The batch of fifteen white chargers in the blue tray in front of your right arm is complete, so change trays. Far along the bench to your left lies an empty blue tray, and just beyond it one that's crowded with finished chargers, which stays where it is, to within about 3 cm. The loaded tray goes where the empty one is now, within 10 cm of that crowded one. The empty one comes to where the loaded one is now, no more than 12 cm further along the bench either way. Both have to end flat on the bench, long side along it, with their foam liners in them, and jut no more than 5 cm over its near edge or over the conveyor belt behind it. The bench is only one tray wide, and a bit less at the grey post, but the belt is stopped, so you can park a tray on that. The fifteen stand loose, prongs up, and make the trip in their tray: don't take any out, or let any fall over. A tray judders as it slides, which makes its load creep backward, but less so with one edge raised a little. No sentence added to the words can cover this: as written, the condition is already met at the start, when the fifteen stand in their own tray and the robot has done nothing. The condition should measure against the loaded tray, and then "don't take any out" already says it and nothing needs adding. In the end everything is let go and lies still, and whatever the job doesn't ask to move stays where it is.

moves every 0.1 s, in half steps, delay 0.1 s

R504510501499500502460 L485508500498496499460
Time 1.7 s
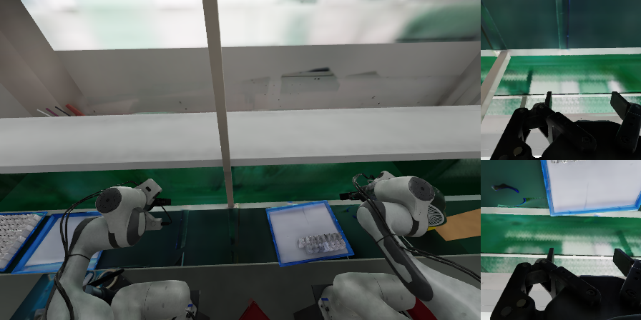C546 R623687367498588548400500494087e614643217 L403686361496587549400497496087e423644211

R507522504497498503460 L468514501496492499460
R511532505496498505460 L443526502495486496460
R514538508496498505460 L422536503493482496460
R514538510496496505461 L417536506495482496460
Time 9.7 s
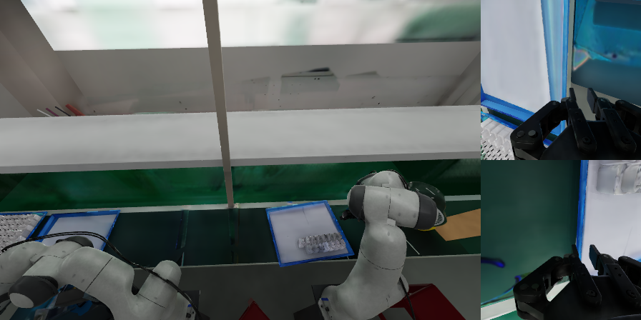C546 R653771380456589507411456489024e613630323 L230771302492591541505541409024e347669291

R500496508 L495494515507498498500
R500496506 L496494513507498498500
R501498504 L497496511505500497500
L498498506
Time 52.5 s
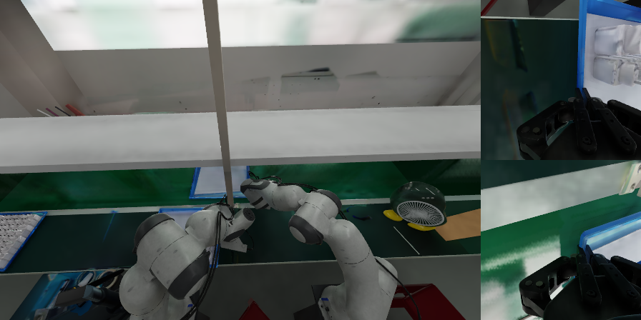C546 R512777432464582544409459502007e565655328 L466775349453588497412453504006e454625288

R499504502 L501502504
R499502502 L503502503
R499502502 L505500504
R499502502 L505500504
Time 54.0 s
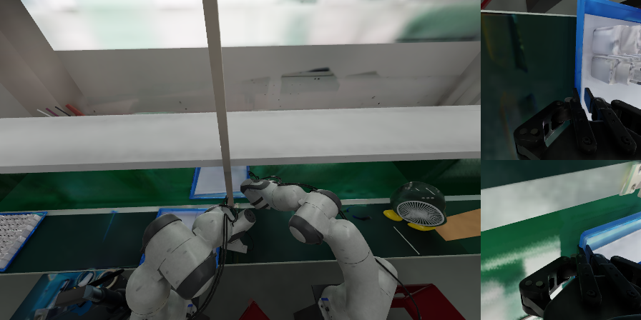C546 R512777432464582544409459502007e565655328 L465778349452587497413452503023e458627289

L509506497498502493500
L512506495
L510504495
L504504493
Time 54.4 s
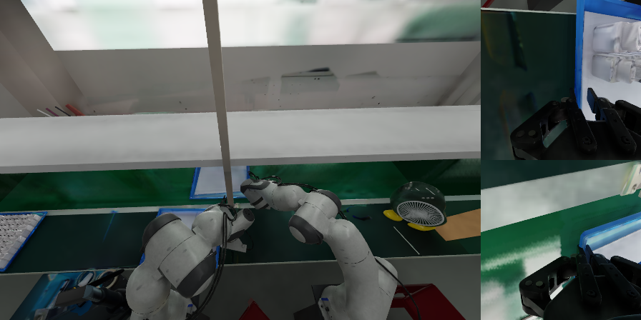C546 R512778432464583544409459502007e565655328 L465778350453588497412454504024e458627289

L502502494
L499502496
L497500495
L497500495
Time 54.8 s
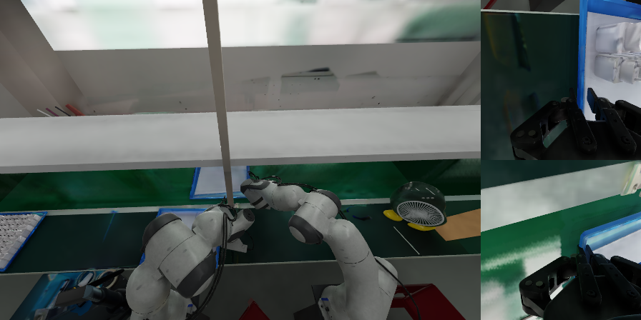C546 R512778433464583544409459502007e565655328 L466779350454589497411454504024e458627289

L493504496
L493506496
L490510497
L489512497
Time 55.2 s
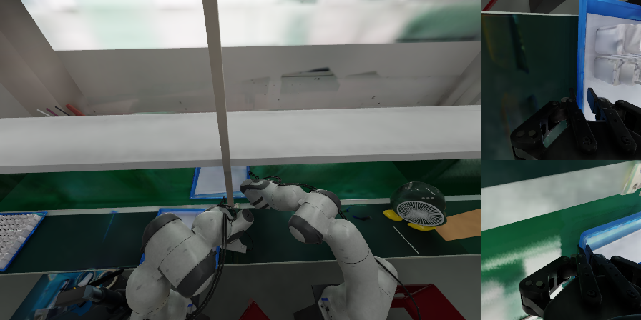C546 R512778433464582544409459502007e565655328 L465779349454589497411454504024e458627289

L492510498
L496506499
L498504501
L499504502
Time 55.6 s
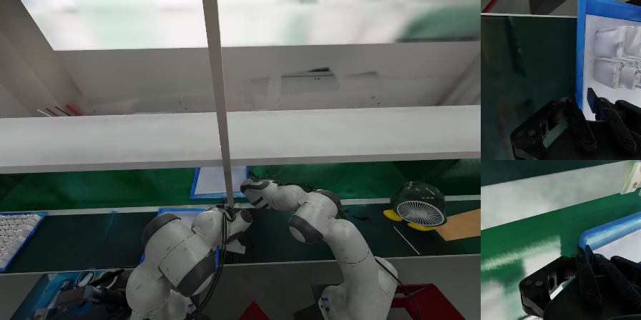C546 R512778433464582544409459501007e565655328 L464780348455589497411455504024e458627290

L499502502502500501476
L499502502502500501476
L499502502502500501478
L499502502500500500487
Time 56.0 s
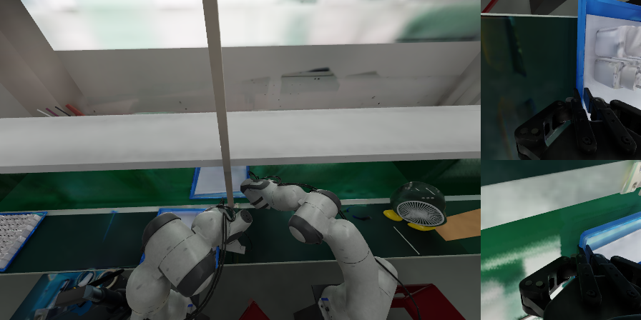C546 R512778433464582544409459501007e565655328 L464780348455589497411455504009e458627290

L495500503499500502493
L495500503499500502493
L495500503499500502493
L495500503
L495500503
L495500503
L495500503
L495500503
L495500503
L495490503501500504493
L495480503500500506493
L495470503501500511493
L495460503500500513493
L495460503500500513493
L494462505501500511493
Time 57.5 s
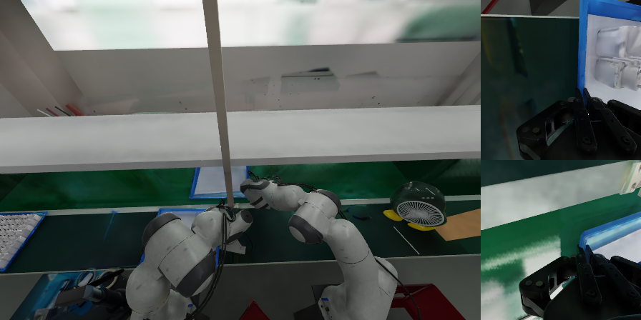C546 R512778433464582544409459501007e565655328 L465780348455589497411455504007e458627290

L494466506502500509493
L495468509502500509493
L495468509502500509493
L495468509502500509493
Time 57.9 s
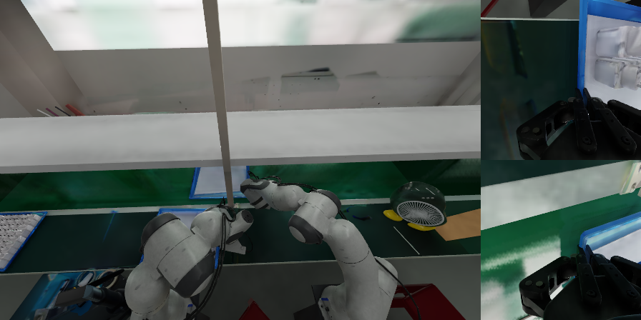C546 R512778433464582544409459501007e565655328 L465779348454589496411454505007e457626289

L495472509502500507493
L496480507
L496490505
L497496503
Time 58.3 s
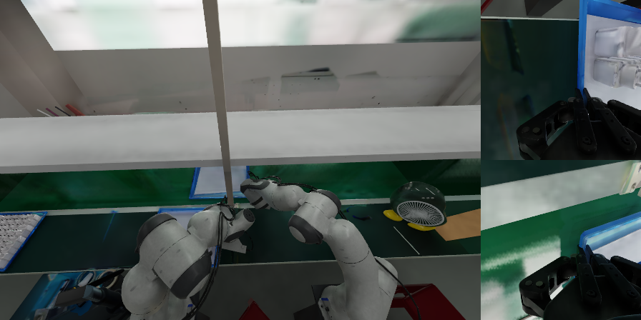C546 R512778433464582544409459502007e565655328 L464775349451587497413452504006e455625289

L499502502
hold
hold
R515500498 L486500504
R528500498 L475496507499498502493
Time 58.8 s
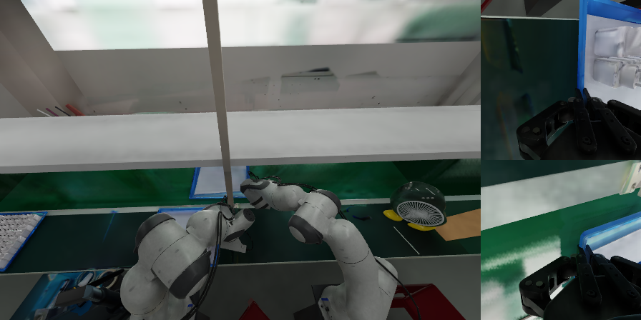C546 R512778433464582544409459502007e565655328 L464775349451587497413451504006e454625289

R555500498500502500493 L450490514
R578498497 L426486517499496502493
R600494495501502498493 L405488511498494499493
R614492489 L394494499496490499493
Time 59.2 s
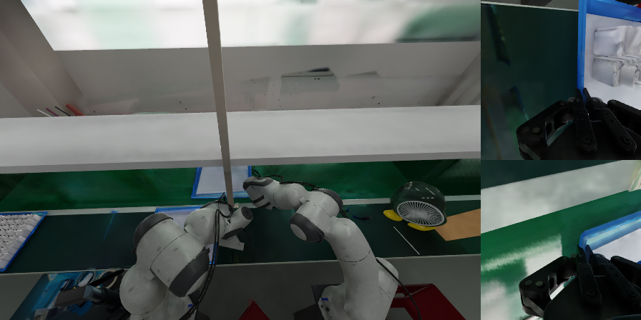C546 R519779434464582545409458503007e568654330 L457773353449586499414449502006e452624289

R593490484499502498493 L414500488495492496493
R590490477 L417504483495492494493
R590490473498500501493 L420506482496494493493
R578492471 L432508482496494493493
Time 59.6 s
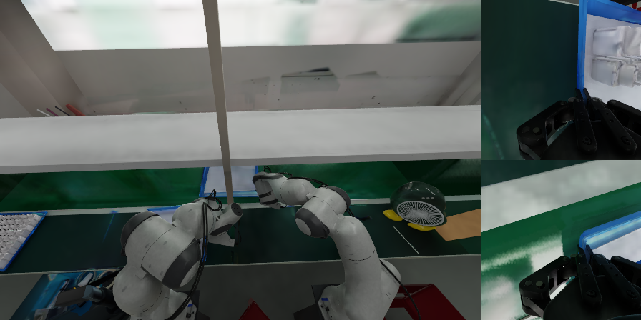C546 R532778434467582547409459506007e573651331 L444771354448585496415448499006e446622291

R588490470498500501493 L426510482496496493493
R597490471 L421512484497500491493
R586490472 L431512485498500491493
R591490467499500502493 L427512484498500491493
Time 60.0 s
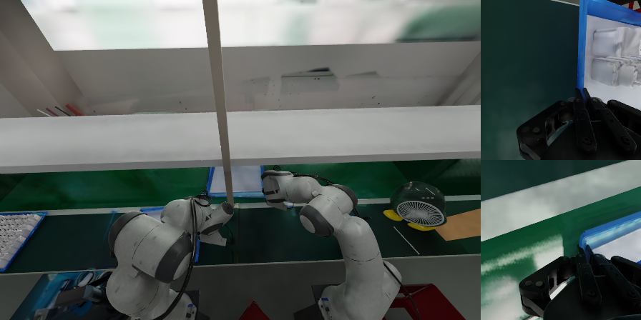C546 R541778433467582547409459508007e576648331 L435771354448585495415448498006e440621292

R595488464499502502493 L427512486498502491493
R584488465 L439512488498502491493
R587486462499502502493 L435512487498502491493
R592486459499504502493 L430510489498500491493
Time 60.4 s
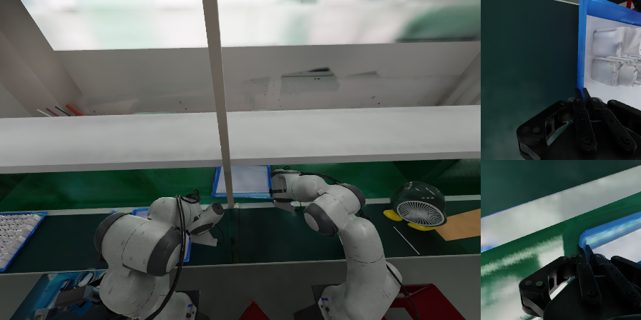C546 R554778430469582547409460510007e580644330 L422772354448585495415448499006e433620293

R581488462 L441510488498500491494
R586486457501504502492 L436510489498500491493
R591486455501504502492 L432510490498502491493
R579486459 L443510489498502491493
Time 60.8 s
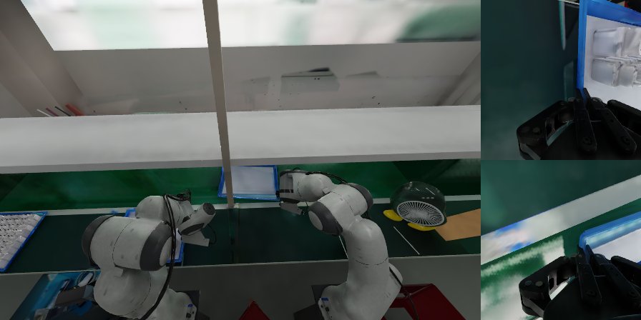C546 R565779426470583548409460513007e583641328 L411771354448585495415448498006e427619293

R586484457501504502492 L436510489498500491493
R589484454 L433510488497502491493
R577484459501504502492 L443512489497502491494
R582482456 L435512487497502491494
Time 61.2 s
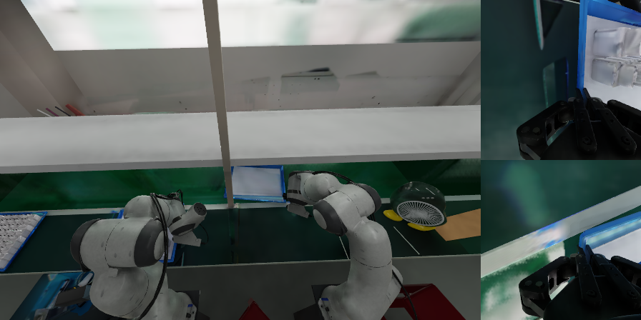C546 R575779422472583548410460516008e586638327 L402771354448585495415448498006e423619293

R587482453501504502492 L431512487497502491494
R575482458 L441510488498502491494
R581482454503504503492 L435510488498502491494
R586480451503504503492 L430510489498502491494
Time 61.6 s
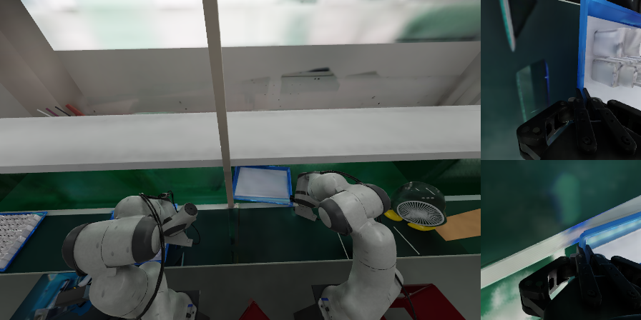C546 R585779417473583548410461518008e590635325 L392772353448585495415448497006e419619293

R574480456503504503492 L442510491497502491494
R579480453503502503492 L434510490496502493494
R584480450505502504492 L426510494498504493494
R572480457505500504492 L432508496
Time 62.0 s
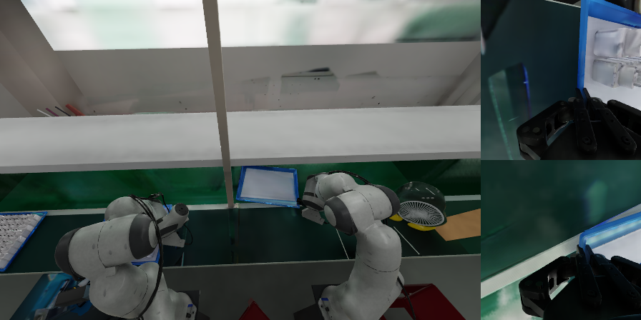C546 R597779411475584549410461521008e595632323 L381772352450586494413450497006e417619293

R577480452505500504492 L423506498
R580480449505498504492 L416506500
R568480454503496503492 L425504505
R574480449503494505492 L417504504
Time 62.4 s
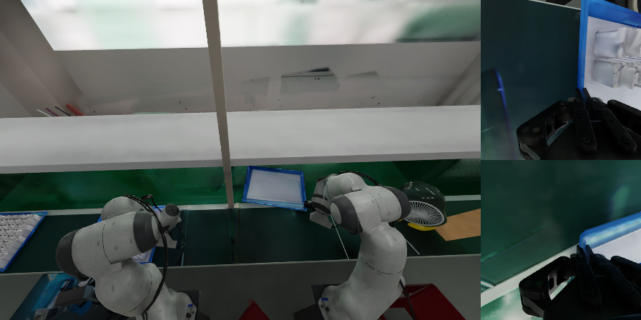C546 R608779406476583550411461522007e599630322 L372772351451587493413451498006e418619295

R577480446503492505492 L410502506
R565480451503492503493 L421502505
R571480444503492503493 L415502505
R572480440503492503493 L412504507
